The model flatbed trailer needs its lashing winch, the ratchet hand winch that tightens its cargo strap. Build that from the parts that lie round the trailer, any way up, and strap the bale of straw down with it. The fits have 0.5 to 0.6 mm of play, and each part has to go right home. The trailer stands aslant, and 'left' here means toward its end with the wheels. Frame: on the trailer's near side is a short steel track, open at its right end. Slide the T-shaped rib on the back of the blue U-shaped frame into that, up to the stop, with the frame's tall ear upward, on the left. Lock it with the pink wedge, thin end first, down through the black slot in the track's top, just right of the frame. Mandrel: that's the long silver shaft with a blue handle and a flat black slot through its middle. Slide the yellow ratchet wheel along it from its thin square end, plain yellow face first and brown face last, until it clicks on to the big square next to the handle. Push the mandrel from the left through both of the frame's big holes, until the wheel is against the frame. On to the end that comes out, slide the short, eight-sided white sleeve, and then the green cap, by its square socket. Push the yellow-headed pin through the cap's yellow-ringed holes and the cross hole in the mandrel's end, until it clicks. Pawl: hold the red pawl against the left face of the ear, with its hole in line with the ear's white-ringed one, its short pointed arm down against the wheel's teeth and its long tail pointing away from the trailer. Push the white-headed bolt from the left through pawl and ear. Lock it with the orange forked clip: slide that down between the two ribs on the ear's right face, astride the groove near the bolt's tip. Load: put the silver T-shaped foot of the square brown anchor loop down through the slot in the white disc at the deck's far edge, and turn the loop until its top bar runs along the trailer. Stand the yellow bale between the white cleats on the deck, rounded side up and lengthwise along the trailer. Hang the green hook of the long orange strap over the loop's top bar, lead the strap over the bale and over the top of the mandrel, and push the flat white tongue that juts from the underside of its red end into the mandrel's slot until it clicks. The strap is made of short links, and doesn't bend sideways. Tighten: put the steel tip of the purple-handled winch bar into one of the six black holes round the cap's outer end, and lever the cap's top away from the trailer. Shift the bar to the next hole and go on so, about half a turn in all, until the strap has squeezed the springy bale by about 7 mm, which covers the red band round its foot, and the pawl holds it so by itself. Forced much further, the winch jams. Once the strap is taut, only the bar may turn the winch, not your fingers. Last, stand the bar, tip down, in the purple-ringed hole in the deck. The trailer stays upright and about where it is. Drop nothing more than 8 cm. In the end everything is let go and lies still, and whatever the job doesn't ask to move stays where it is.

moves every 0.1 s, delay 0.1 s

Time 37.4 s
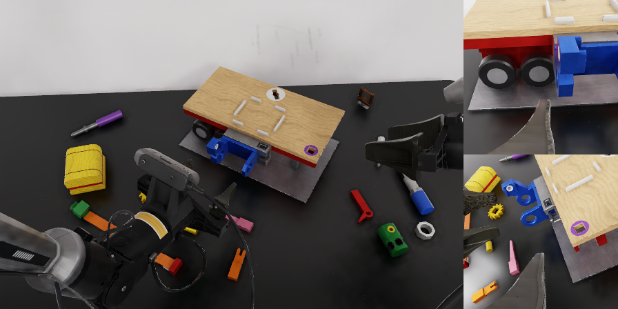C551 R550604339424545546563539567079 L490622338550536579583507444076

R498502496 L512489472500515519500
R498502496 L511492474499516520460
R499502496 L510494475499516520460
R499501497 L510494478499517519472
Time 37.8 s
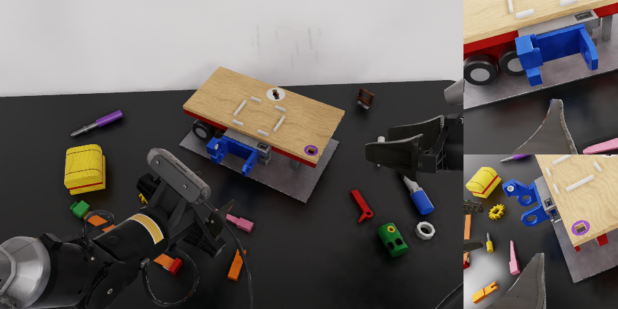C551 R550605338423545546563539567079 L491622329551550569570522432042

R499500498 L511493481500517519492
L511491484500517518500
L511491485501517518500
L510491488500517518500
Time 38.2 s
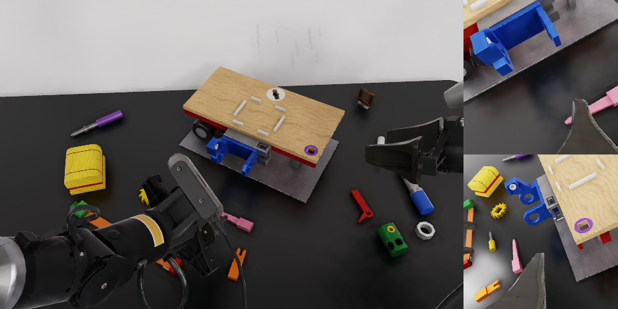C551 R550605338423545546563540567079 L492623323550564559552532421035

L510491490500517518500
L510491492500517518500
L510492494499516518500
L510491496499517517500
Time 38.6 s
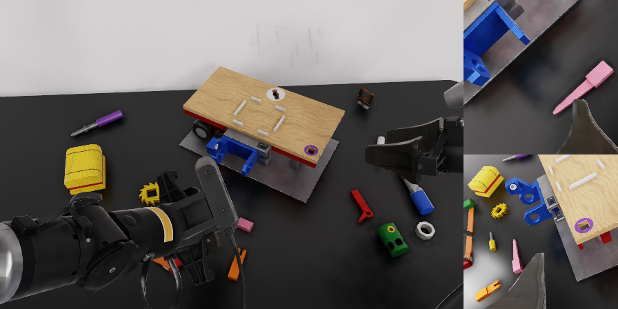C551 R550605338423545546563540567079 L493623321543576549530539413035

L511492497498517517500
L511495498497516517500
L511497499496516518500
L510497501496517518500
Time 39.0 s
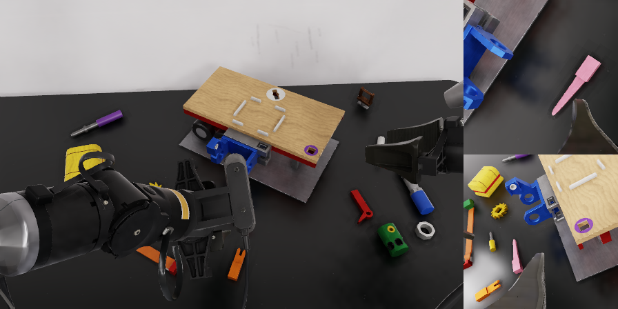C551 R550605338423545546563540567079 L495622320535586538508538408035

L510496503496517518500
L511497505496517518500
L511498506495517518500
L511499506495517518500
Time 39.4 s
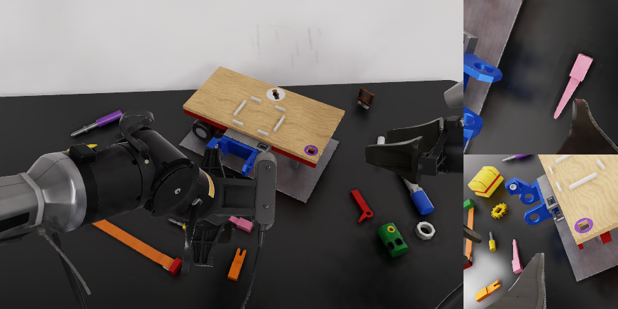C551 R550605338423545546563540567079 L498623322522594527486530406035

L511500507494517518500
L511502508494516518500
L511503508494515517500
L508501505496512513500
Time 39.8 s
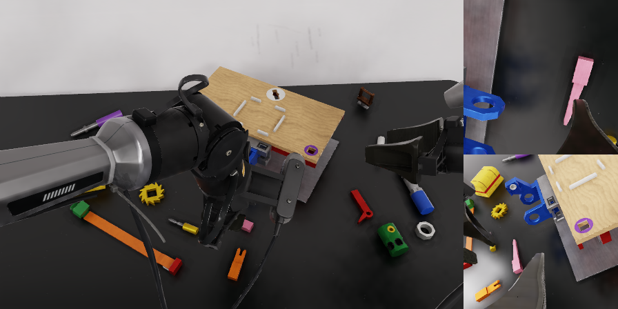C551 R550605338423545546563540567079 L500625325507598516466517408035

L507501504497510510500
L507500504498508508500
L508500504498508507500
L507500504498507507500
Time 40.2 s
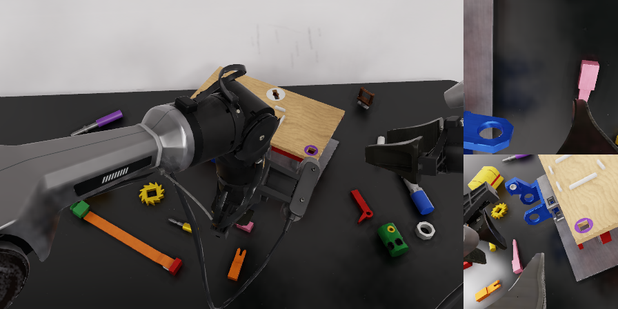C551 R550605338423545546563540567079 L502627326499599511458509410035

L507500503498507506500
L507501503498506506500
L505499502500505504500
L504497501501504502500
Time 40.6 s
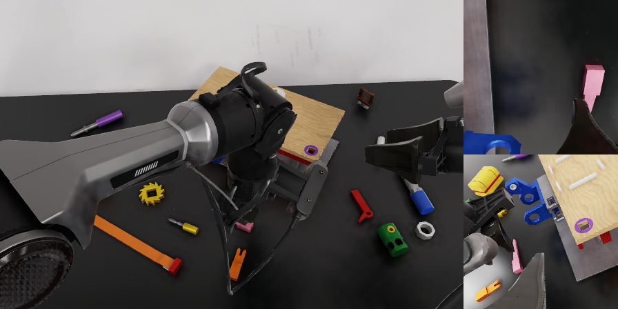C551 R550605338423545546563540567079 L503629327494600507454503411035

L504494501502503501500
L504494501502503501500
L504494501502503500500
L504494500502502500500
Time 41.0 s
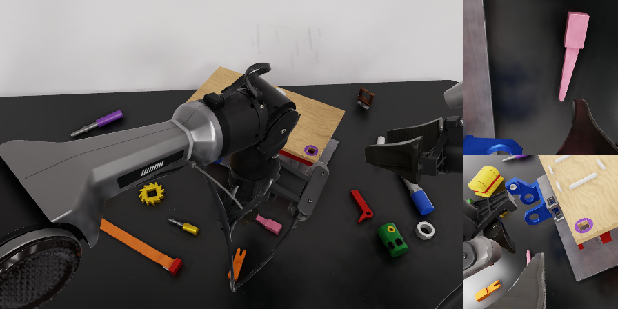C551 R550605338423545546563540567079 L503629327493600507452503412035

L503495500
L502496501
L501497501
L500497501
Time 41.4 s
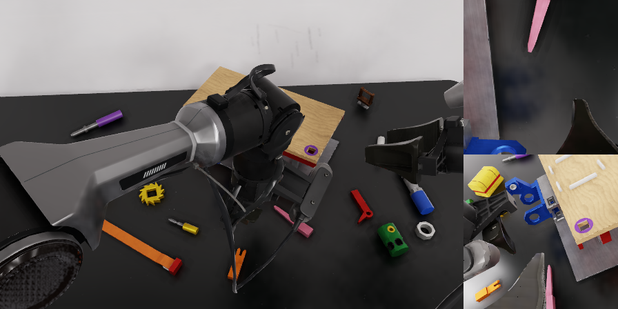C551 R550605338423545546563540567079 L504628327493599508451504413035

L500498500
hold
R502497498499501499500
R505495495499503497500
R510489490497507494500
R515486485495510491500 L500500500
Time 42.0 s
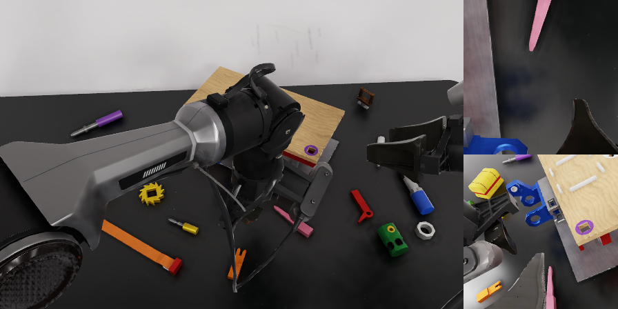C551 R550602336425546547565539566079 L504628327493599508451504413035

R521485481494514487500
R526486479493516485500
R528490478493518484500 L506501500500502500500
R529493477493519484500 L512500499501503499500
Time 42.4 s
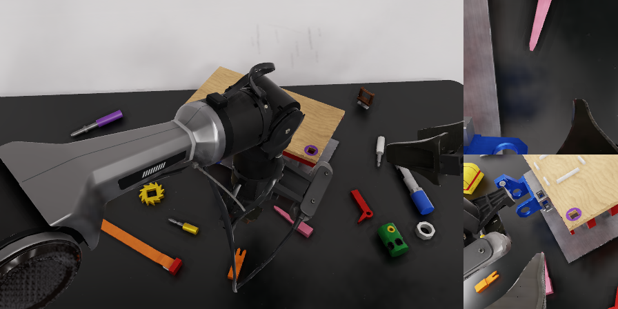C551 R556596329439558554578532554079 L504628327493599509451504413035

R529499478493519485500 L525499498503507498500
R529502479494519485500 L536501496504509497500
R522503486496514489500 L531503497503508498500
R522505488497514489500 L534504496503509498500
